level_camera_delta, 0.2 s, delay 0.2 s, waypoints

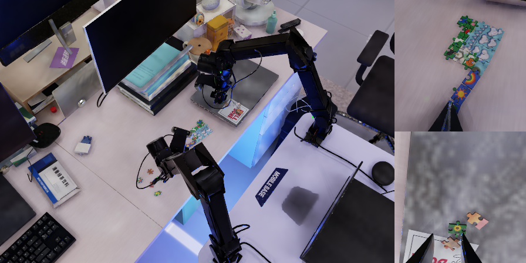R 93 1171 914, 1 100 -1, 32 1 95, 25. L -52 1205 710, 25 64 73, 94 1 -33, 0. Camera 1219, 0 84 55, 100 0 0

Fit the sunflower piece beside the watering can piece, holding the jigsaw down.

R505507507501514500502 L500500500499500500500
